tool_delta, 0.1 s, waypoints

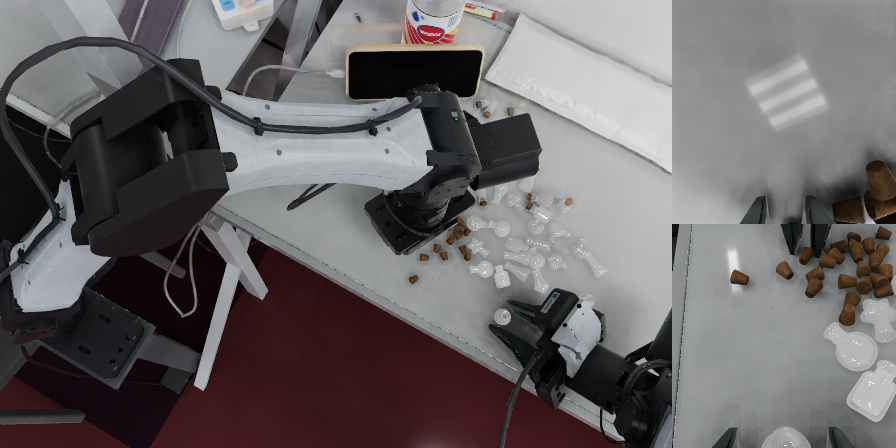R 194 777 99, -71 44 56, 62 1 78, 32. L 91 781 205, 3 100 -8, 83 2 55, 14. Camera 795, 0 96 26, 100 0 0

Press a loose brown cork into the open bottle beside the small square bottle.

R500500500500499500501 L496500499500500501501
